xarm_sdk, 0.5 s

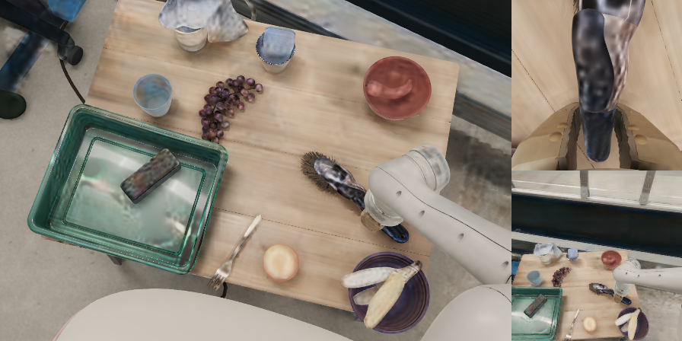R 499 -171 17, 0 0 -100, 88 -47 0, 33. Camera 146 10 1307, 30 6 -95, 20 -98 0
arm.set_servo_cartesian([498.6, -170.8, 17.5, -179.8, 0.0, 62.2])
arm.set_gripper_position(215)

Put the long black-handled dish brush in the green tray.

arm.set_servo_cartesian([499.0, -170.4, 29.0, -179.7, 0.0, 62.2])
arm.set_gripper_position(0)
